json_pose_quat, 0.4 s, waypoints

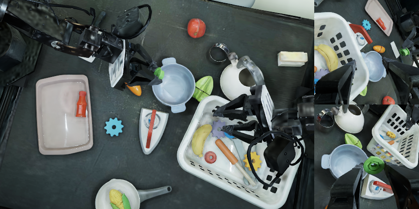R 10 -19 167, 0 86 -51, 83 28 48, 31. L 83 145 184, 23 -80 -56, -48 -59 65, 44. Camera 171 14 753, -16 -3 -99, -23 97 1
{"right": {"position": [0.010, -0.019, 0.167], "rotation": [0.232, -0.407, -0.767, -0.439], "gripper": 0.031}, "left": {"position": [0.083, 0.145, 0.184], "rotation": [0.419, 0.866, -0.172, 0.213], "gripper": 0.044}}

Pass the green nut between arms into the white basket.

{"right": {"position": [0.045, -0.002, 0.201], "rotation": [0.280, -0.379, -0.702, -0.533], "gripper": 0.027}, "left": {"position": [0.085, 0.107, 0.209], "rotation": [0.548, 0.779, -0.190, 0.237]}}
